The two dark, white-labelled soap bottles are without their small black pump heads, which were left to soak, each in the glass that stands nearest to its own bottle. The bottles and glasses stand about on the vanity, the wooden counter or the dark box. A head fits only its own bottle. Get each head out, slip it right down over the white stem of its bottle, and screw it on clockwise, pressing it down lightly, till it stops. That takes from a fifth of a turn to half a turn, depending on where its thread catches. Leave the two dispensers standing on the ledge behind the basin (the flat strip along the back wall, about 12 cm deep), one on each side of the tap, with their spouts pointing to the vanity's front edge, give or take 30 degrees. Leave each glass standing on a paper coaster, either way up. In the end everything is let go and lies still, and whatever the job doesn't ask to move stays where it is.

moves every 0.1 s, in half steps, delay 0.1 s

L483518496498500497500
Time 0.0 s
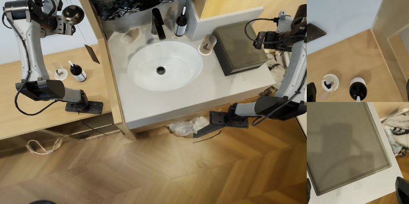C573 R634667368504587549600501490098 L410664385500589545600504492098

L467538492493500493500
L445562485494502487500
L437570483500506481500
L433576476509508477500
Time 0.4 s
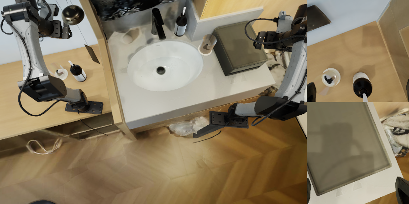C573 R634667368504587549600501490098 L402674383502592538600499497098

L436568477521512477500
L441568471532510475500
L446568470536506475500
L454570465544504477500
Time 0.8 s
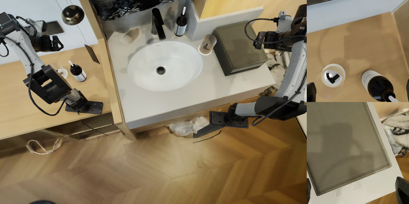C573 R634667368504587549600501490098 L388688378510591541599488502098

L459570462552502481500
L471566457561504495500
L475556457567506509500
L485544457569508527500
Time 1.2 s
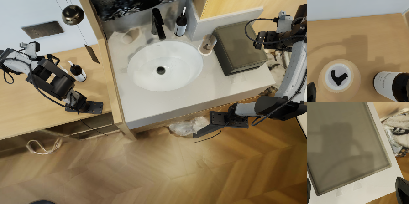C573 R634667368504587549600501490098 L377706367517580557597475507098

L488536458569506542500
L500528462565498547500
L505524464560492550500
L509506477549492540500
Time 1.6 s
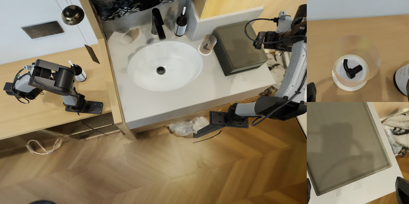C573 R634667368504587549600501490098 L375720355502560580599486508098

L505492490537494533500
L497482502528498525500
L496480505518500517500
L495480508514500510500
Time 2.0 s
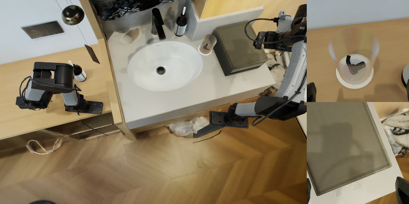C573 R634667368504587549600501490098 L376722352492548588599498511098

L494482506511500507500
L496484505510500505500
L496484505510500505500
L496484505509500504500
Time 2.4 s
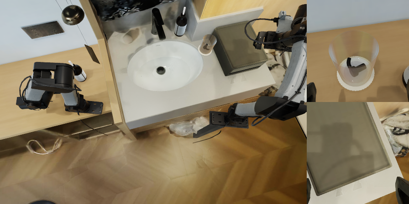C573 R634667368504587549600501490098 L376722352491546588599500510098

L495484503509498504500
L493486504509498504500
L493486504509498504500
L496486505509498504500
L496484505509498504500
L496484505508498502500
L496484505508498502500
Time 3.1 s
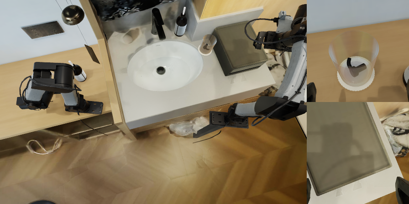C573 R634667368504587549600501490098 L376722352491546588599500510098

L496484505509498504500
L495484503509498504500
L496484505508498502500
L495484503509498504500
L496484505509498504500
L496484505509498504500
L496484505509500504500
L493484504509500504500
L493484504509498504500
L493484504509498504500
L493482504508498502500
L493482504509498504500
L488494515511504503500
L483504525515510502500
L484518543521518499500
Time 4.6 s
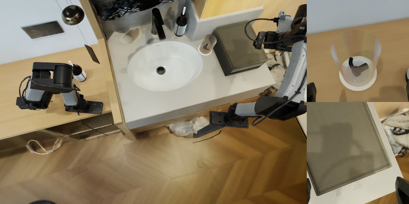C573 R634667368504587549600501490098 L375723352491545589600502509098

L488522552523522495500
L494514551522520493500
L497506547521516492500
L493498542520512494500
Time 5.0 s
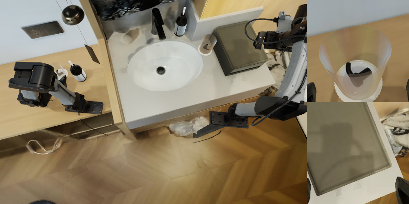C573 R634667368504587549600501490098 L374730359502540591600503497098

L497494537519510493500
L499492532515510490500
L501492528515508490500
L496490524514508496500
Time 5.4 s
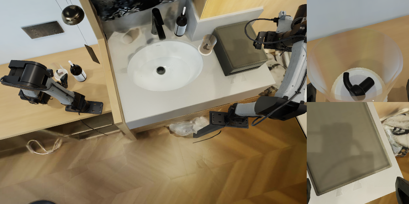C573 R634667368504587549600501490098 L374732363507537593600502492098

L495486518514506496500
L493486519512506497500
L491484523513506499500
L492486524513508499500
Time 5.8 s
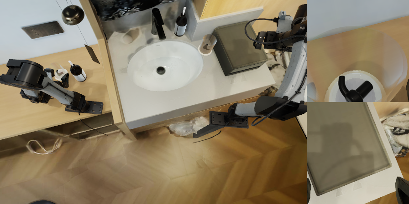C573 R634667368504587549600501490098 L375734365511535593599501488098

L493484519512506497500
L491484515511504498500
L489480512510502501500
L490480511509502499500
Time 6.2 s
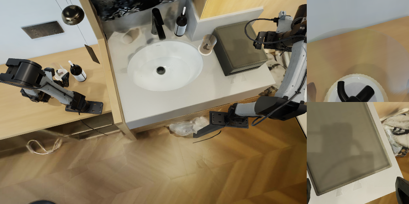C573 R634667368504587549600501490098 L375735367513533593599500486098

L491480508509502499500
L491480508510502501500
L489480509510502501500
L489480509510502501500
L489482509510502501500
L489480509510502501500
L491480508510502501500
L489480509510502501500
L489480509510502501500
L489480509510502501500
L491480508510502501500
L489480509510502501500
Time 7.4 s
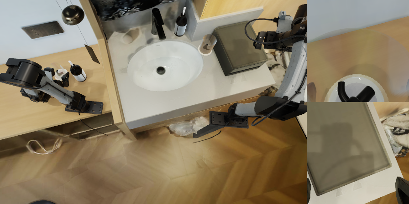C573 R634667368504587549600501490098 L375734367513533593599500486098

L493484507509502499500
L493486507507502500500
L494488506507502500500
L494488506506502498500
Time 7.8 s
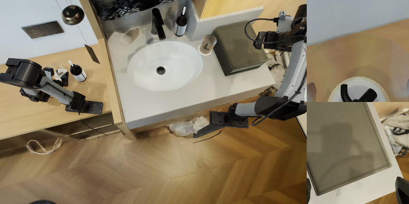C573 R634667368504587549600501490098 L375734367513532594599501486098

L494490506
L494490506
L497490507
L497490507
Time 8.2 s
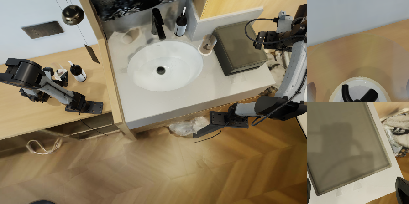C573 R634667368504587549600501490098 L374733367513532594599501486098

L497490507
L496490505
L496490505
L496490505506502501460
L496490505506502501460
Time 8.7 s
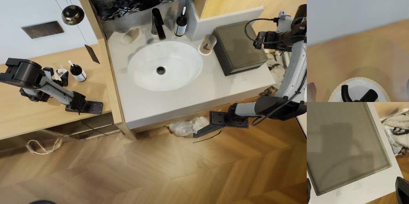C573 R634667368504587549600501490098 L374733367513532594599500486098

L496490505506502501460
L498490504504502500460
L498490504504502500460
L496490505506500501460
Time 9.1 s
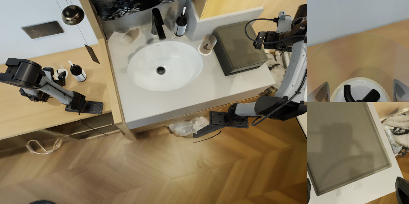C573 R634667368504587549600501490098 L374733367513532594599500486069

L493464507509502504490
L495436508513502501490
L492398517507504503490
L484366527503506508490
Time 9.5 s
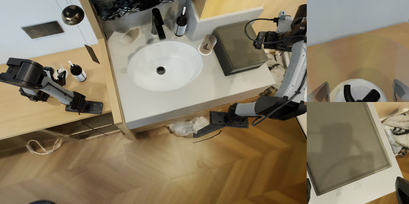C573 R634667368504587549600501490098 L375730367515532594599497486069

L491340541489504509490
L501332551477500505490
L530328547471492502490
L549332540469482500490
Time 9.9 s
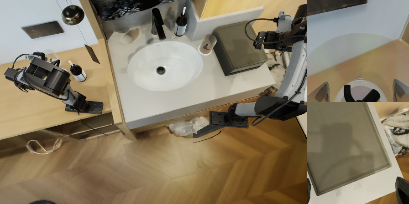C573 R634667368504587549600501490098 L377707374518541589598499481069

L576350516471474499490
L591362497476468499490
L603388468481466496490
L606402450485466495490
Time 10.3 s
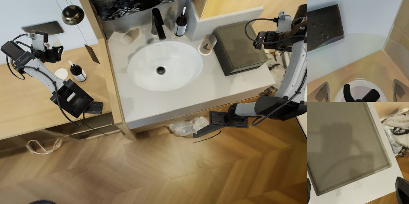C573 R634667368504587549600501490098 L394684377514555582599498484069

L603424423492472495490
L596434409500478496490
L581446397510490496490
L572448393514500496490
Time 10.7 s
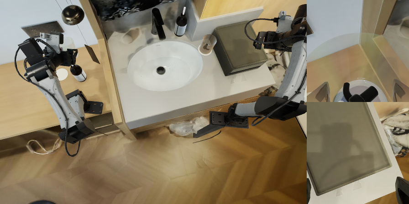C573 R634667368504587549600501490098 L417675363514561578599495487069

L562450395523518499490
L564442398533538503490
L548442404536546501490
L523444417534542502490
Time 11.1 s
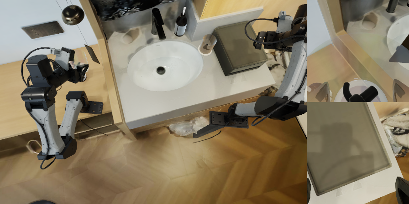C573 R634667368504587549600501490098 L432670344533554577593497463069

L533450432533558503490
L541450441533568503490
L552450451530574502490
L560446457526578500490
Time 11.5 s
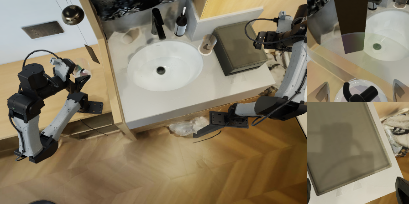C573 R634667368504587549600501490098 L438666334555548568577502436069

L581454460513582499490
L598464464502584499490
L620480462486582500490
L636486450475584502490
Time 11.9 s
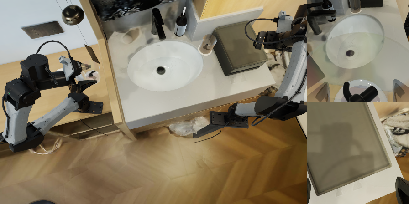C573 R634667368504587549600501490098 L453661327582545535536506407069

L647510455465560512490
L650526483464530522490
L661518489478518518490
L658506500492504514490
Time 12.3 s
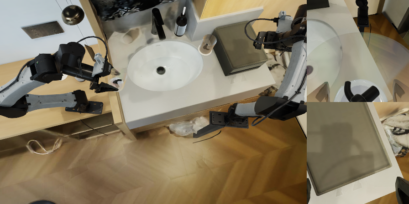C573 R634667368504587549600501490098 L479664320583555492497491400069

L661484515507488503490
L664474527514478496490
L663474534516468492490
L666480538516462492490
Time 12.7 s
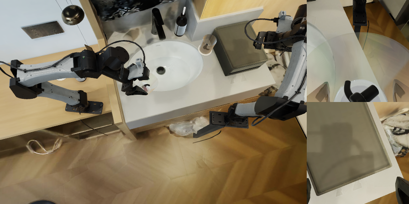C573 R634667368504587549600501490098 L508671319576564491496491401069

L666492535509454492490
L665496533504448488490
L664502527497440483490
L661506524492436479490
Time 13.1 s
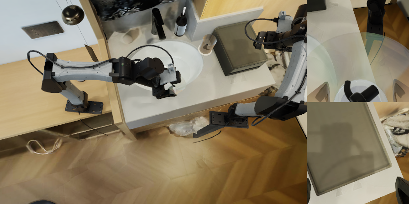C573 R634667368504587549600501490098 L537678320575566505511495401069

L660508522490432473490
L659510523489430467490
L644510525490430461490
L630510527491430459490
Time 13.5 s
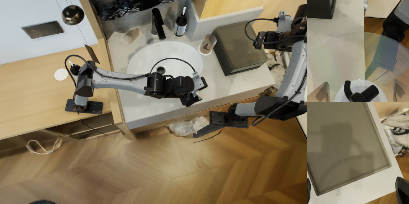C573 R634667368504587549600501490098 L564689320575561523536490407069

L589494529494442464490
L559478529498452466490
L527452528499466472490
L513434525501476476490
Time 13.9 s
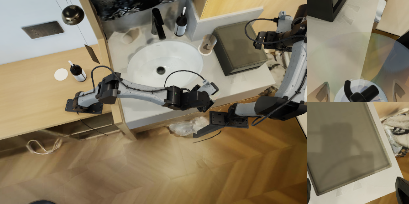C573 R634667368504587549600501490098 L578699320574557537554485417069

L506434520501482478490
L505440516503486482490
L504444514504488483490
L506446513504488483490
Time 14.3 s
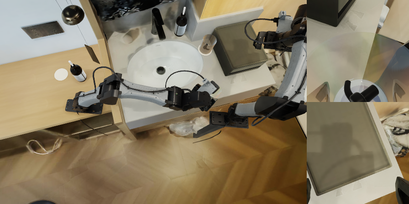C573 R634667368504587549600501490098 L579698322574554541558482420069

L505446511502490485490
L505446511502490485490
L506446510502490485490
L506446510501490483490
L506446510502490485490
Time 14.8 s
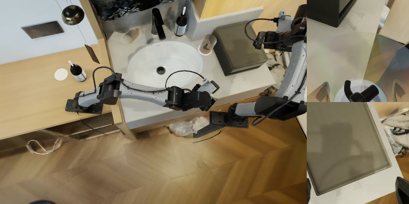C573 R634667368504587549600501490098 L580698322573553542558482421069

L505448511502490485490
L505448511502490485490
L505450511502490485490
L505450511502490485490
L505450511502490485490
L505450511502490485490
L505450511502490485490
L504456510501492487490
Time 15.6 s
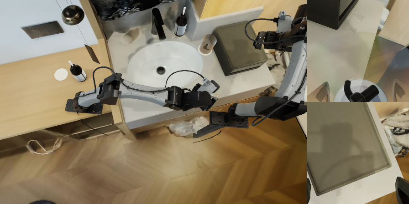C573 R634667368504587549600501490098 L580696322574552543559481421069

L502466506502494492490
L499478503501496494490
L498484501
L499488498
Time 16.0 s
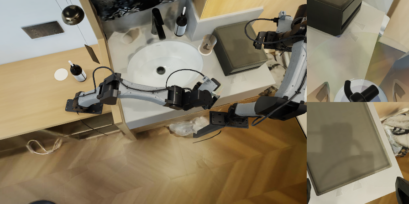C573 R634667368504587549600501490098 L580693324575549545560479423069

L499488498
L499488498
L499488498
L499488498
L504494500491502496490
L507500500483504496490
L514512500469508496490
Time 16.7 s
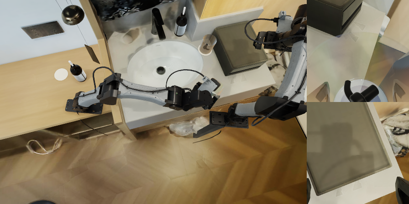C573 R634667368504587549600501490098 L580692323575549546561479423069

L519528500457512496490
L521540503447512498490
L520550506442512501490
L518556503438512503490
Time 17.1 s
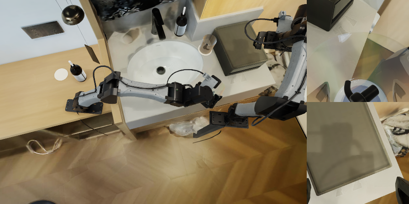C573 R634667368504587549600501490098 L582693323578553533557461427069

L516556495436512503490
L511548488436512503490
L508544486435512506490
L505538485433512507490
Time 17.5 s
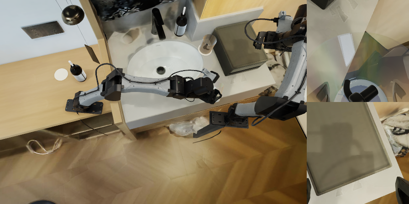C573 R634667368504587549600501490098 L584699325578560515556442440069

L503534486433512507490
L499532487433510509490
L495532489434510511490
L491528486434510511490
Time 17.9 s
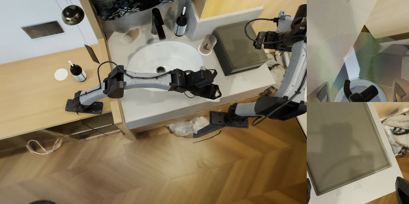C573 R634667368504587549600501490098 L584703325577564495557429459069

L489524486432510512490
L484522486431510515490
L483516485431510515490
L482514486434510516490
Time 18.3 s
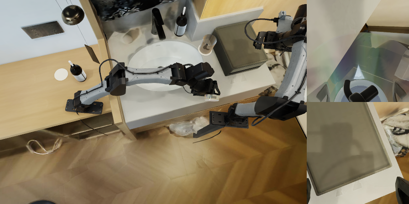C573 R634667368504587549600501490098 L583705326574563476560422482069

L480510487435510517490
L483508487440510514490
L486506490445510511490
L489506493451510509490
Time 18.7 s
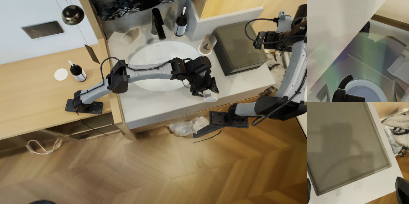C573 R634667368504587549600501490098 L582706326571559460565424503069

L492504495457510506490
L492502498458510505490
L493502500460510504490
L491500501460510504490
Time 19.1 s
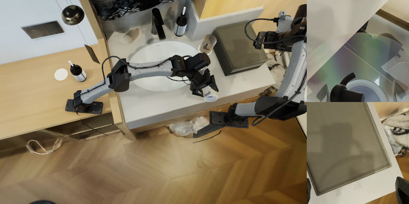C573 R634667368504587549600501490098 L582706327570552451566427516069

L491502501460510504490
L489502502460512504490
L487506501459512507490
L486514497467512507490
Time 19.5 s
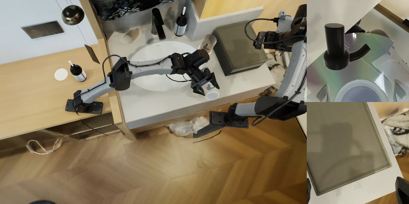C573 R634667368504587549600501490098 L582704328570545445565428525069

L486514492472512508490
L484516479483512506490
L485520469490510506490
L485516462503508505490
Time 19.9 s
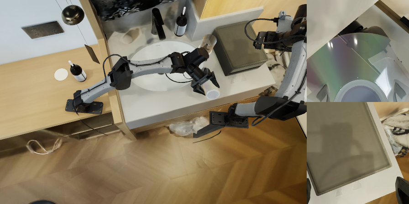C573 R634667368504587549600501490098 L583703329570539441565431532069

L482506457513508506490
L483484459538510497490
L485464469560512486490
L489452493583516474490
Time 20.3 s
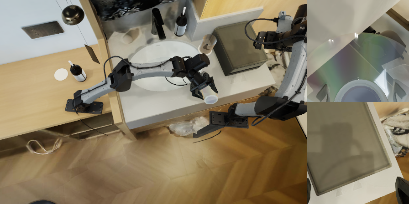C573 R634667368504587549600501490098 L581709324567550444570433524069

L491450508600520468490
L488444522606526469490
L484442524606530473490
L486440523585526477490
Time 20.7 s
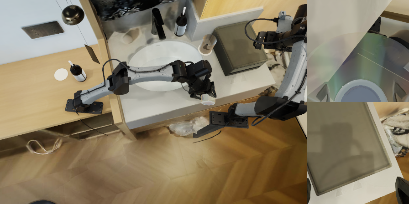C573 R634667368504587549600501490098 L580710323565567464567427485069

L488442519565522480490
L487444513541516486490
L485454507524512492490
L486464500511510495490
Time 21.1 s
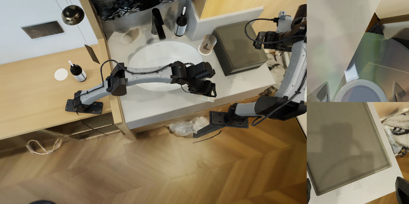C573 R634667368504587549600501490098 L580706326567571480560431458069

L488466496505508497490
L490464492501508494490
L490462492501508494490
L490462492500508493490
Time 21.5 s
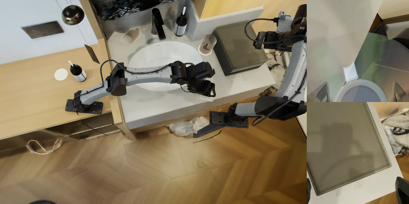C573 R634667368504587549600501490098 L579706327566573482560434455069

L492462491500508493490
L490462492501506494490
L490464492500506496490
L490464492500506496490
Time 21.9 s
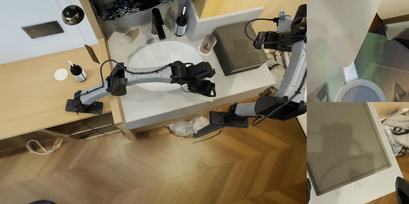C573 R634667368504587549600501490098 L580706327567572482559434454069

L489462490500508496490
L489462490500508496490
L492462491500508493490
L492460491500508493490
L492460491500508493490
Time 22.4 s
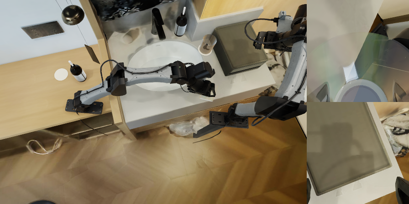C573 R634667368504587549600501490098 L579706327566573482560434454069

L492462491498506494490
L490462492498506494490
L490462492498506494490
L489462490498506494490
L489462490498506494490
L489464490500506496490
L489464490500506496490
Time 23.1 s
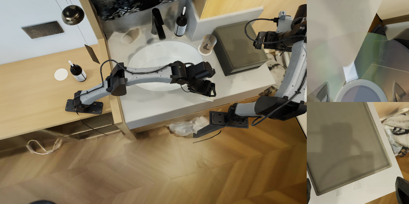C573 R634667368504587549600501490098 L580706327567572482559434454069

L489464490500506496490
L489464490500508496490
L460454492500512500490
L431442496502518506490
L381422499501524513490
L351400497500532512490
